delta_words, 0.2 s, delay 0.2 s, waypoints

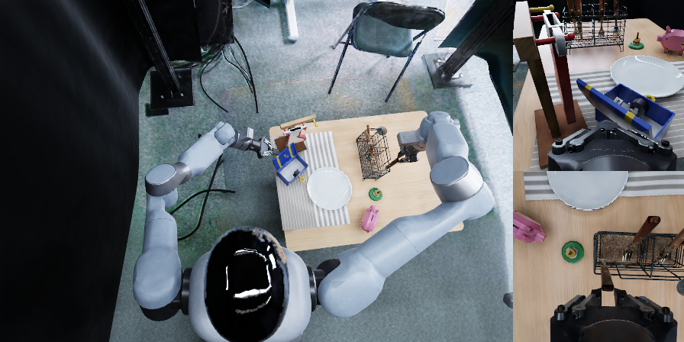R 588 1180 437, 5 100 0, -7 0 100, 17. L 121 1303 508, 82 57 -5, -6 0 -100, 0. Camera 1393, 1 95 31, 100 -1 0

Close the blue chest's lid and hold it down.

R right 12 down 4 away 3 tipleft 4 close 1 L down 1 tipaway 0
